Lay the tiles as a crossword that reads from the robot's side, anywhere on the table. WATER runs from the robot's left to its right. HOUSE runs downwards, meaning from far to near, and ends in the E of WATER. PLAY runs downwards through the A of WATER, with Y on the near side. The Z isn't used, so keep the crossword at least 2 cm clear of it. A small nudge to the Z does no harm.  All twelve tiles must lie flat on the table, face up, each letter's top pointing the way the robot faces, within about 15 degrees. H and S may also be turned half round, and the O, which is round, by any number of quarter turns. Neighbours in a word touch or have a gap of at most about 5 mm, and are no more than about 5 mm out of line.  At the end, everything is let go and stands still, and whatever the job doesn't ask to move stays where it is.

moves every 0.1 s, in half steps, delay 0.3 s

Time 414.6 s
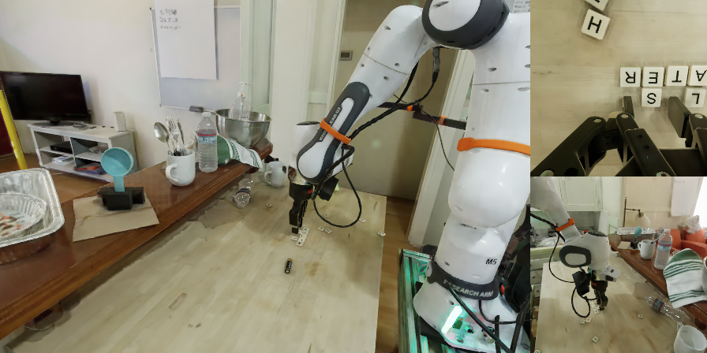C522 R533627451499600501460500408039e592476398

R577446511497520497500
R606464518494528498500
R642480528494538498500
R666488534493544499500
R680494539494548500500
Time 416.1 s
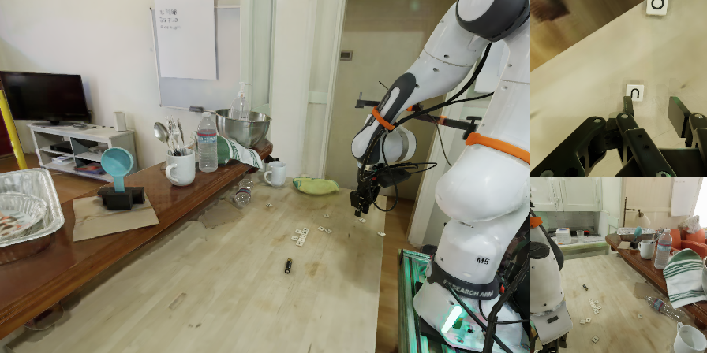C522 R593623469500600500417500444039e612472393

R500504513
R500504513
R499504510
R500504506
R500504503
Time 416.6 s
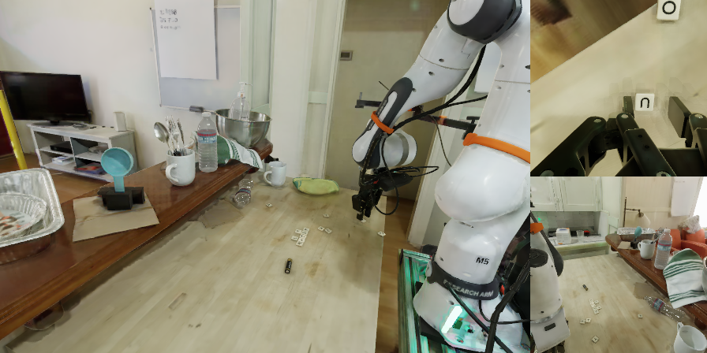C522 R595626469501600500417501445039e610473396

hold
hold
hold
hold
hold
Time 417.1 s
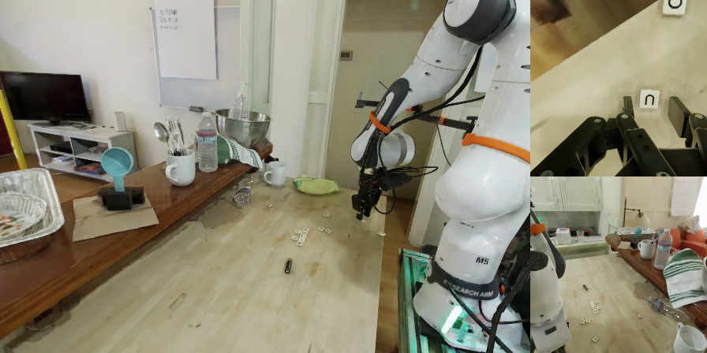C522 R595626470500600500417500445039e610473397

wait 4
R500504500
R500510500
R500514500
R500516500
R500518500
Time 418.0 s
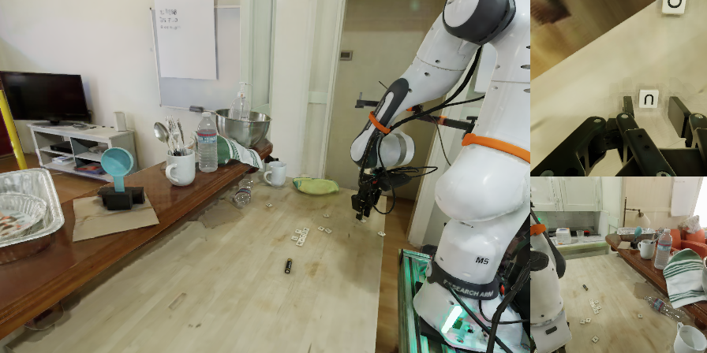C522 R595627470500600499417500445039e609473398

R502516501
R502514501
R502510501
R500508503
R500506503
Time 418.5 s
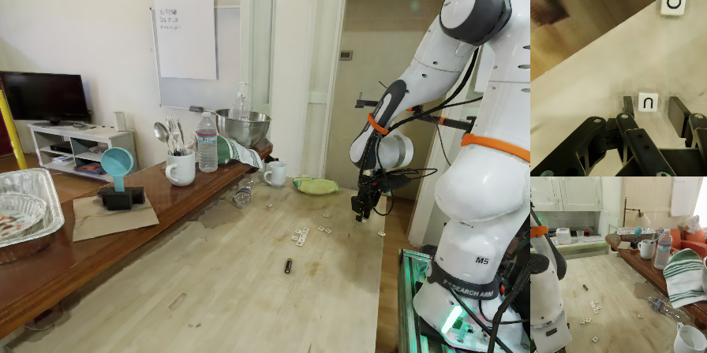C522 R595628470500600499416499445039e609474399

R500506503
R500506503
R500504500
hold
hold
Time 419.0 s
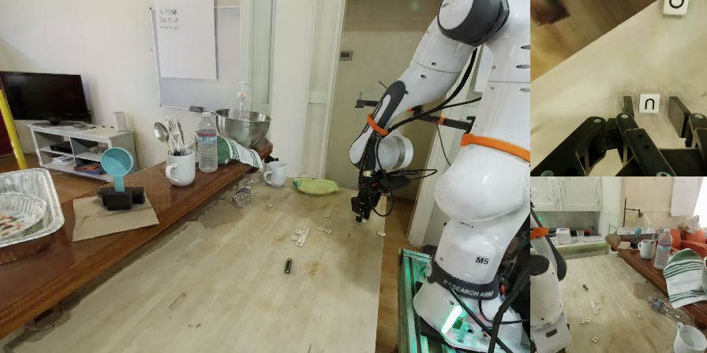C522 R595629470500600499417500445039e608474399

hold
hold
R497498500500502500462
R497498500500502500462
R497498500500502500465
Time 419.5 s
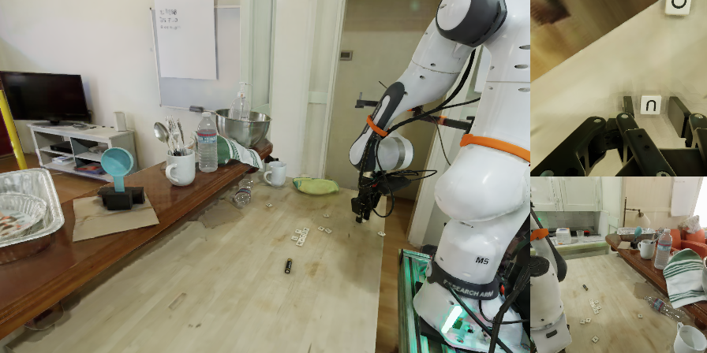C522 R595629470500600499417500445039e608474400

R497498500500502500474
R497498500500502500483
R498500499500502500484
R498500499500502500484
hold
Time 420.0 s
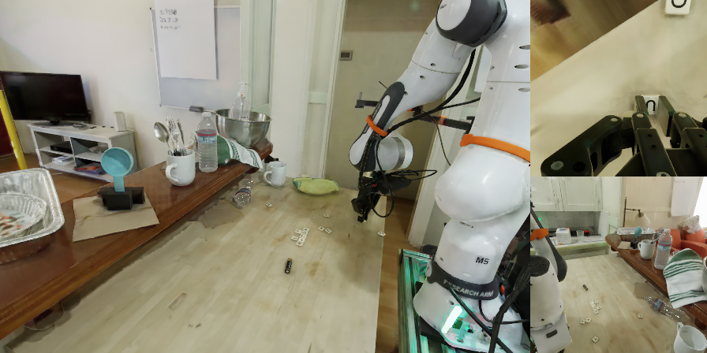C522 R595629470500600499417500445017e608474400

hold
hold
hold
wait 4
R502492501
R502484501
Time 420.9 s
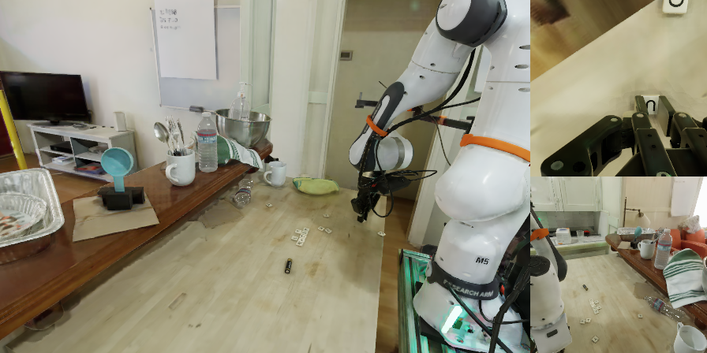C522 R595629470500600500416500445017e608474399

R502464501
R501442498
R490426494498496499490
R482418487498492499490
R456428478498484499490
R431444470498478499490
R396466458497470497490
R373482448497464495490
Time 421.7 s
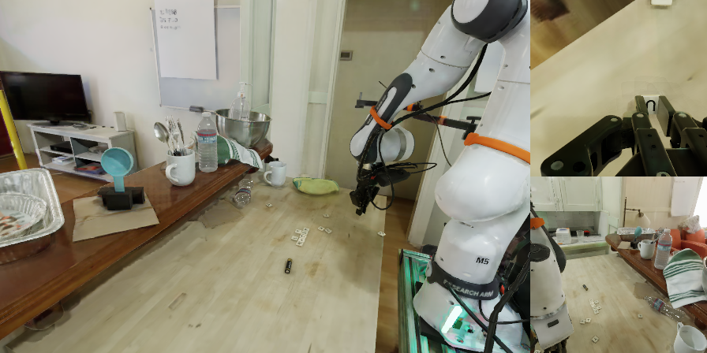C522 R592621471499600501417499445017e611472393

R353492444497458495490
R343496444497456495490
R337504450497456495490
R335514453495456496490
R345532459494460495490
